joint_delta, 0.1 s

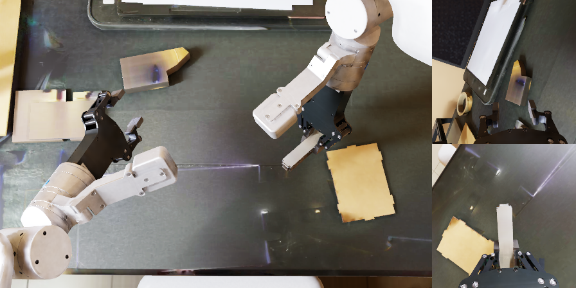R joints 95 24 -128 -72 38 -9 73, 376 -122 65, -41 12 -91, 70 68 -23, 18. L joints 25 17 3 -131 46 17 -40, 399 163 130, 83 -30 -48, -56 -43 -70, 45. Camera 151 15 856, 27 2 -96, 1 -100 -2

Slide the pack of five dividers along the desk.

R494477511529550579510485 L505528567493577474523495
